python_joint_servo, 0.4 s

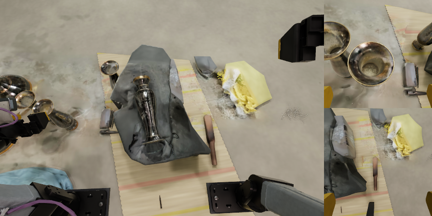R joints -13 76 98 -84 -5 -12, 269 -297 642, 47 -1 -88, 0 -100 1, 93. L joints 54 111 34 20 42 36, 287 452 307, 78 -7 -62, 2 -99 14, 93. Camera 55 1 887, 39 -4 -92, -4 -100 2
right.servo_j([-0.226, 1.325, 1.709, -1.468, -0.095, -0.207])
right.gripper.move(0.093)
left.servo_j([0.939, 1.933, 0.586, 0.353, 0.733, 0.622])
left.gripper.move(0.093)

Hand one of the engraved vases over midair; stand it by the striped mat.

left.servo_j([1.067, 2.195, 0.484, 0.847, 0.929, 0.723])
